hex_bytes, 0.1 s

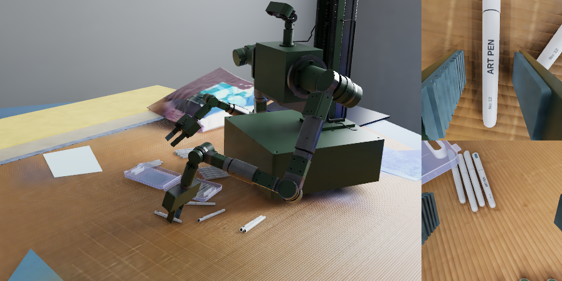R -194 777 2127, -73 61 -30, -37 1 93, 86. L -139 859 1526, -31 93 21, 57 0 82, 34. Camera 876, 0 34 94, 100 0 0

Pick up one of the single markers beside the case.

800800800800800800000800800800800800800A6B
